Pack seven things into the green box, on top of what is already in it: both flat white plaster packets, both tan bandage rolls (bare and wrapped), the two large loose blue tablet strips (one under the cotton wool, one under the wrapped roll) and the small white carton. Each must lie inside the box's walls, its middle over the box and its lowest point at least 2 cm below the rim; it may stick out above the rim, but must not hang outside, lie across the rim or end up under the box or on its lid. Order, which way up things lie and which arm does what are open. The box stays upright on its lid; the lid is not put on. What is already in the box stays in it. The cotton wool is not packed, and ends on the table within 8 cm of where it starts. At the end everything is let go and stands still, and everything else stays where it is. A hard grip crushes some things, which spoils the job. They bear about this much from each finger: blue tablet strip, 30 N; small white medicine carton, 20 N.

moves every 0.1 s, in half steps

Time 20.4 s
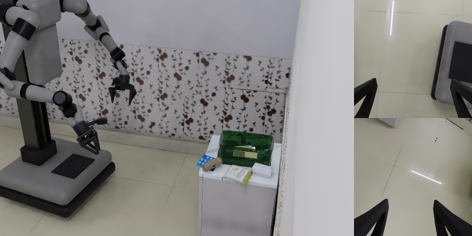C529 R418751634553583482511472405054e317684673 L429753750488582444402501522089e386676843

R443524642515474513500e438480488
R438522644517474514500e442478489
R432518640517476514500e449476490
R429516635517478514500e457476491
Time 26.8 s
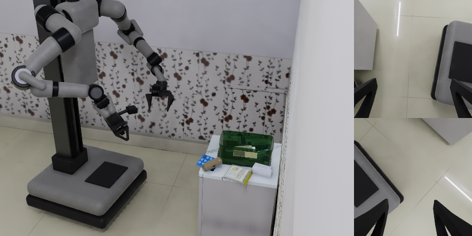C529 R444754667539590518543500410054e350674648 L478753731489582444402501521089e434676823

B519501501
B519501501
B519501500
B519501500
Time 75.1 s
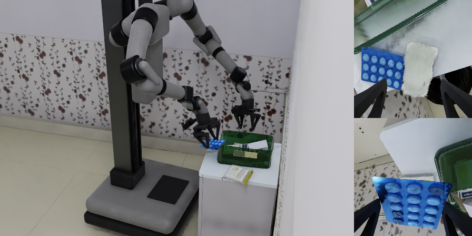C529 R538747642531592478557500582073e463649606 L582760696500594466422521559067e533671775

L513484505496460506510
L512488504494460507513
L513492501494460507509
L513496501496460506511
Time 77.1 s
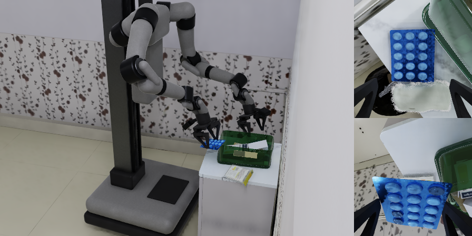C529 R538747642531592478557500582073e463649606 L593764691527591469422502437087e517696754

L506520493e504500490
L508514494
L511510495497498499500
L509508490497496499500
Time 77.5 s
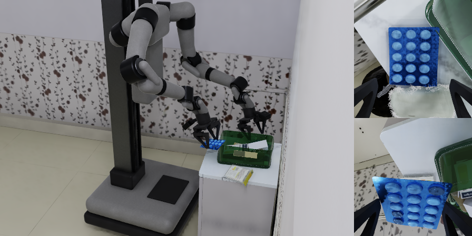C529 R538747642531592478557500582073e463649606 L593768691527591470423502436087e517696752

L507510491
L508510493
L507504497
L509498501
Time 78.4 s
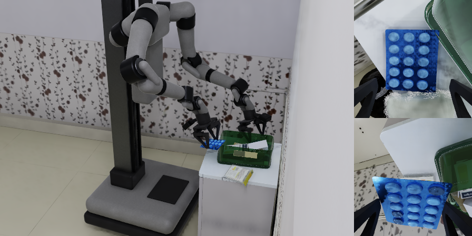C529 R538747642531592478557500582073e463649606 L594770690528591469424501435087e518696751

hold
hold
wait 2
R526500515500490500500 L508508494
R552498533500482500500 L515514489500504500500
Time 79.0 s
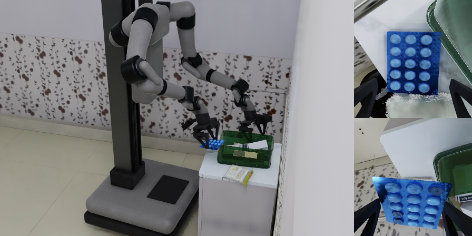C529 R538748644530593480553501585073e465649607 L595771689528591470424502435087e518696750

R566494535501482497500 L516512487
R575486534501484497500 L511510489
R569492536502482499500 L502514488
R566492535501482497500 L497516493
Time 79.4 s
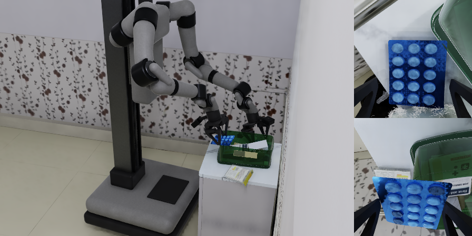C529 R550747650532593484542501591073e474653610 L597773688528591469423502436087e521694747

R568494539501482497500 L498514494
R572498539501482497500 L501510493
R569496541503482497500 L500508494
R560516536505488496500 L500508494
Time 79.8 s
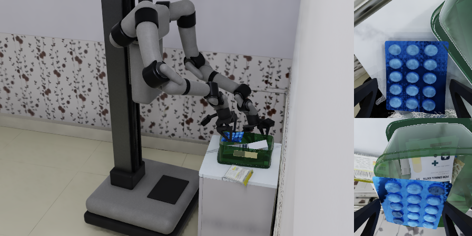C529 R562748657533593488531502595073e483657615 L597775687528591469423502436087e521694745

R553540528503492497500 L498508496
R534534519 L499506498
R516536524 L499502498498502501495
R520544518 L498502496498502501495
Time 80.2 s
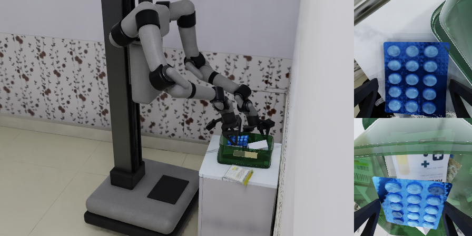C529 R567756660534593488529502596073e488662620 L598776687528591469423502436084e522694745

R516548508 L497502499498502501492
R508544508 L497502499499500503492
R509520507503500497514 L498502501500500500492
R510504504503500497508 L499502503500500500492
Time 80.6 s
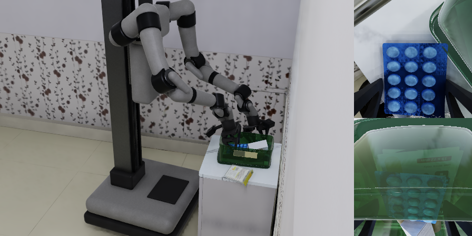C529 R566763660533594489529502596079e489666624 L598776687528591468423501436073e522694745

R514496503 L500492504501500502492
R513496501 L502478506500500500492
R512468504 L499464509500506500495
R512440504 L492462512498512501495
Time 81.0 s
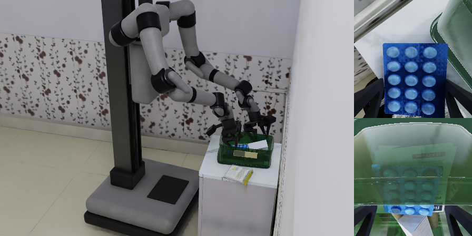C529 R567760662534594491528499596082e488665622 L599769687528590467421502439072e522693749

R498424479501502497500 L477454514498524501506
R479430448500506500500 L470442517498532501500
R462464423499510503500 L471446518500530500500
R458490420499510503500 L480454519499526498500
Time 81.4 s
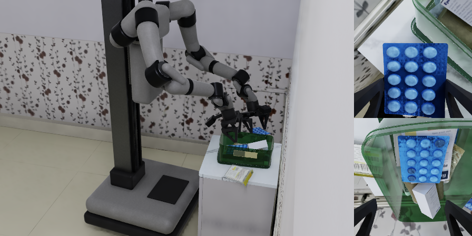C529 R565747653535593490531498595082e483655615 L594758689521589460411501455072e523689761

R459502432502510504500 L479460513500522500500
R458500439505510502504 L477460512500524500500
R462496440504510500500 L480454508497526499500
R464496439504508500500 L482456509497524499500
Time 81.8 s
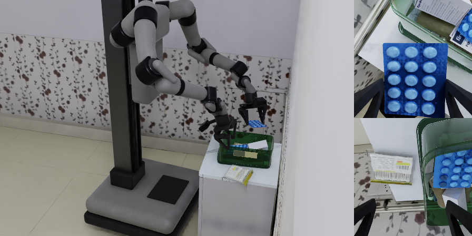C529 R556747641532594490537497593084e476650610 L590749691515589456404501471072e525684770

R463496435504508500500 L488478507500512500500
R462494438504510500500 L492496501
R464494439503510501500 L493504499
R464490439504508500505 L493504499
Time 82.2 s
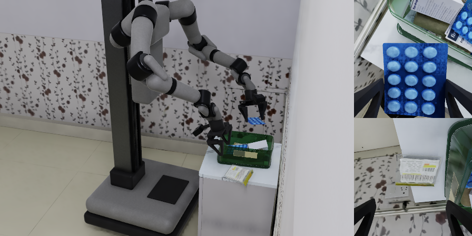C529 R549746629531595490542495591085e469645606 L589747691514588455403502474072e526682772

R466486443504508500505e460476486 L493504499
R468484444503508501500e463478489 L496504500
R482490466
R484486483
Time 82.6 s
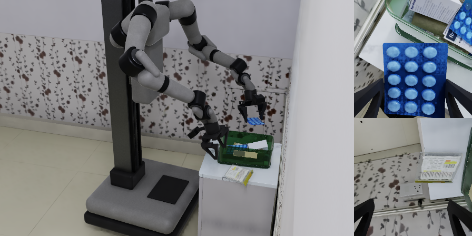C529 R543744619530595489546495589088e463640604 L589747691513588455403501475072e526682772

R491476489
R494472490
R495476483
R494482490
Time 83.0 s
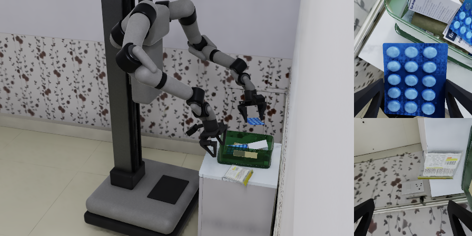C529 R542739617530595490546495589088e461637604 L589747691513588455403501475072e526681772

R496484495
R498486494
R498486494
R496486495
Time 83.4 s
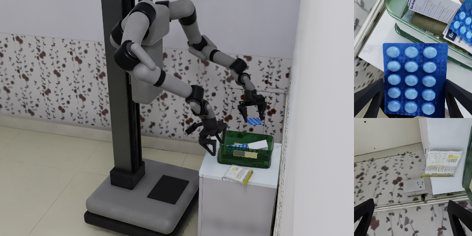C529 R541736615530595490546495589088e460635604 L589747691513588455403501475072e526681772

R498488496
R499494498
hold
hold
hold
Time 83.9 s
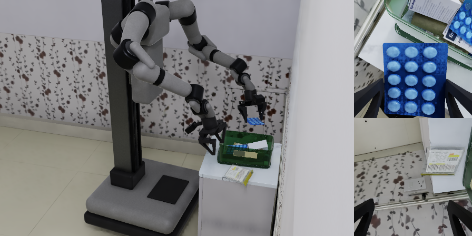C529 R541735615530595490546495589088e459634604 L589747691513588455403501475072e526681772

hold
hold
hold
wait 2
L482500477503512497500
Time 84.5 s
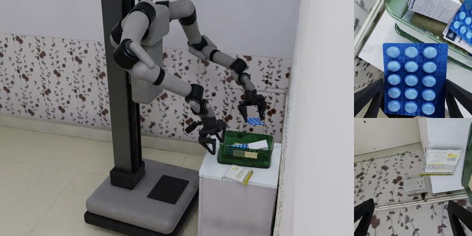C529 R541735615530595491545494589088e459633604 L588747690512589456403501476072e527681772

L463500452508524494500
L469496450508524494500
L482488447508522493500
L479490444511524489500
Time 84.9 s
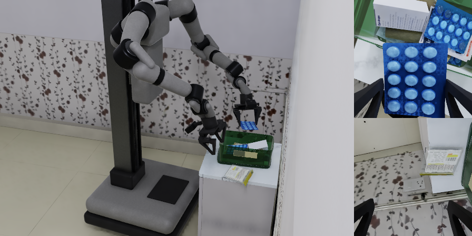C529 R541735615530595491545494589088e459633604 L580748681508591460400506494072e530679768

L471492445508522493500
L473492444506520493500
L476494447510522492500
L474494446508522494500
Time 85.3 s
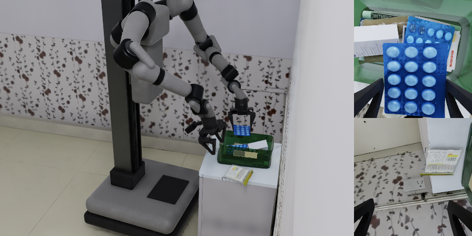C529 R541735615530595491545494589088e459633604 L571748671504594465401508511072e534677761

L477508444506518493500
L481528449505512491500
L480526461503510497500
L485530469
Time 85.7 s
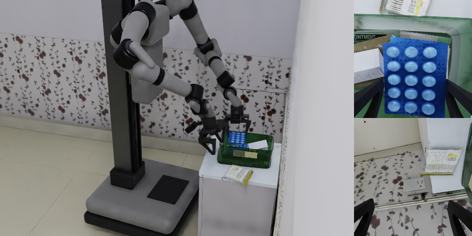C529 R541735615530595491545494589088e459633604 L567753663504595468402510519072e535678753

L495544478
L497552486
L496546491
L504520490497498497514
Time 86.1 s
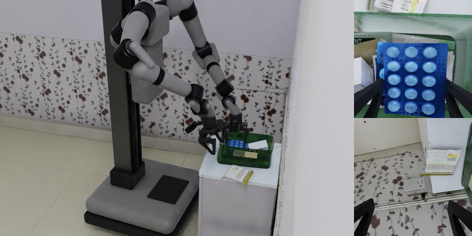C529 R541735615530595491545494589088e459633604 L565763662503595469402510520074e532682750

L507502491497498497509
L505496491
L506496493
L506470493
